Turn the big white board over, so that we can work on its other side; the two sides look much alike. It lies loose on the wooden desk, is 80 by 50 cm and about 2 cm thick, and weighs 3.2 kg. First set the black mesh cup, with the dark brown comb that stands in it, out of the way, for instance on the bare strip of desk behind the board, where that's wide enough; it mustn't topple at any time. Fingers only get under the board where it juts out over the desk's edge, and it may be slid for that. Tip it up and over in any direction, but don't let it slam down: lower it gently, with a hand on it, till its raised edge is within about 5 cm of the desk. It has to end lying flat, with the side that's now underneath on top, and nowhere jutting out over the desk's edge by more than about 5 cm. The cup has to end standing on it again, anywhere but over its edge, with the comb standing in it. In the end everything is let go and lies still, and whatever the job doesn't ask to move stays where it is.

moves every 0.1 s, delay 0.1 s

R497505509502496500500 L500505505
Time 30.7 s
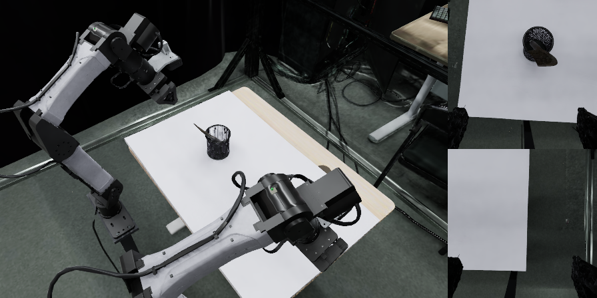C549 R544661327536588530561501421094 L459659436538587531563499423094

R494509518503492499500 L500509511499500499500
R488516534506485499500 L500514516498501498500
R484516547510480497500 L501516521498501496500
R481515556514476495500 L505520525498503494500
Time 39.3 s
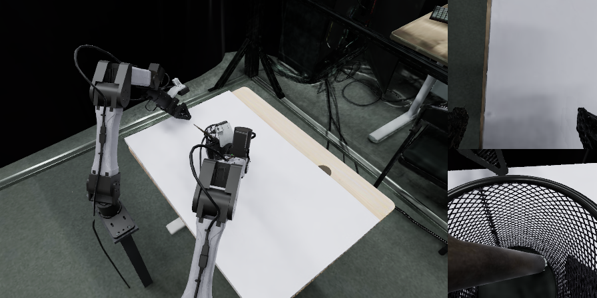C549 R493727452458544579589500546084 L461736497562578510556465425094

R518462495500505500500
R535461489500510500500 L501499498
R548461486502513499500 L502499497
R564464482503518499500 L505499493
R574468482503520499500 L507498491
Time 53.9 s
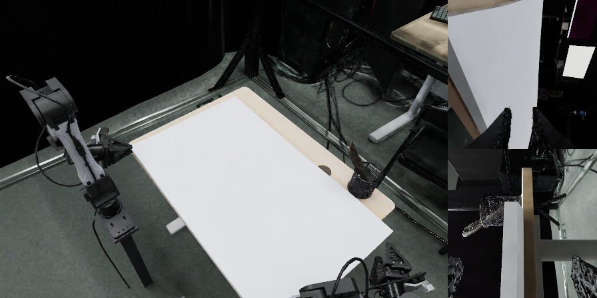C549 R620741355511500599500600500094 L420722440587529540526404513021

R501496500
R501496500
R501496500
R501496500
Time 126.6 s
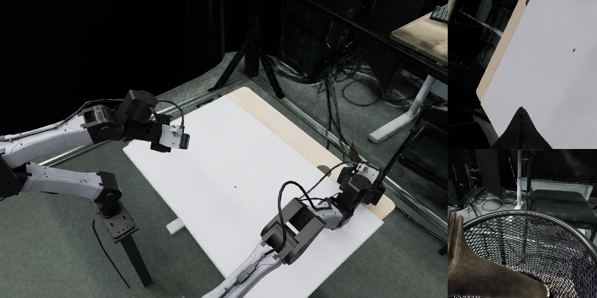C549 R621728415562522576578499437094 L475682415573559536482567428000

R499513498497500503500
R499513498498500503500
R499511498498500502500
R500507498
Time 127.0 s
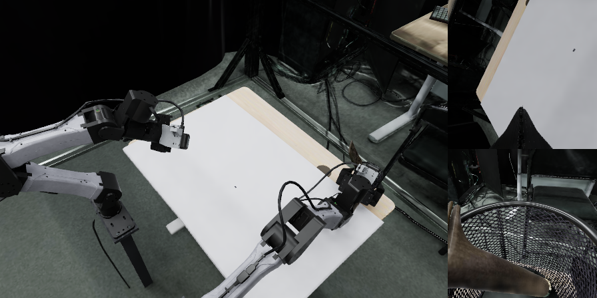C549 R620730415561525575578499437094 L475682415573559536482567428000

R500502499
hold
R501499499500500500495
R501499499500500500495
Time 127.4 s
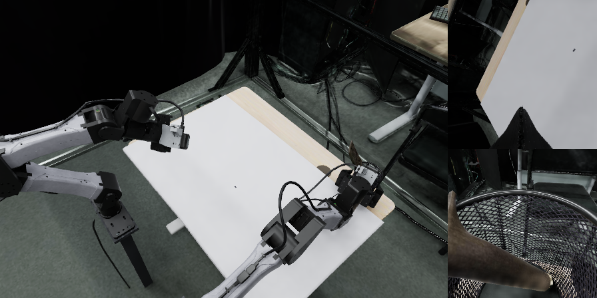C549 R620731415561526575578500437093 L475682415573559536482567428000

R500499500500500500492
R501499500500500500492
R501499500500500500492
R500499500500500500495
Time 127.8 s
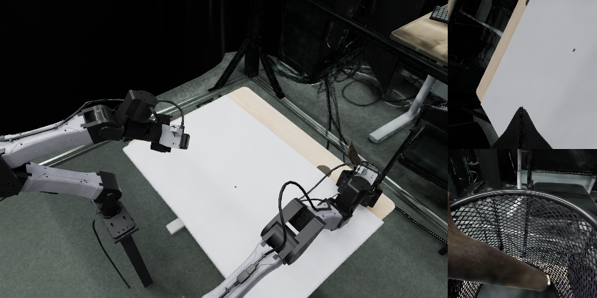C549 R620731415561526575578500437087 L475682415573559536482567428000

R500499500500500500495
R500499500500500500506
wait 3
R500494499
R500489499
R500480499
R500472500
R500462499
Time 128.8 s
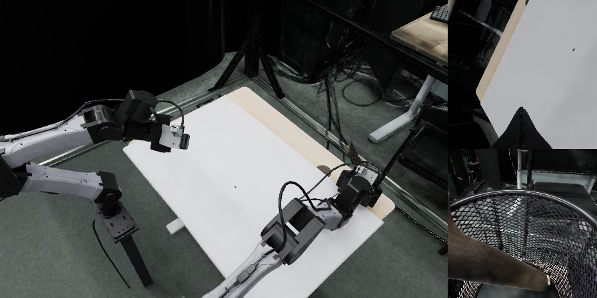C549 R620731415561526575578500437087 L474682415573559536482566428000

R500453499
R500446500
R501439500503500496500
R502437501504500495500
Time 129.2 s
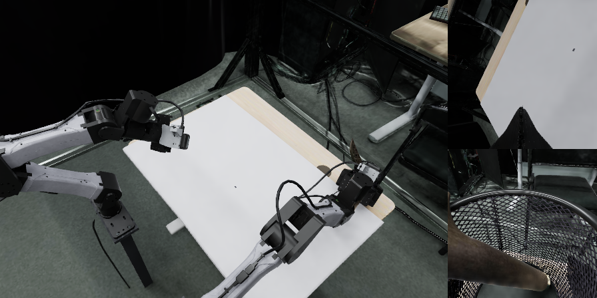C549 R619730414560532574578501437087 L474682415573559536482566428000

R502439501505500494500
R500446498505500494500
R497451495505500494500
R495454492505500494500
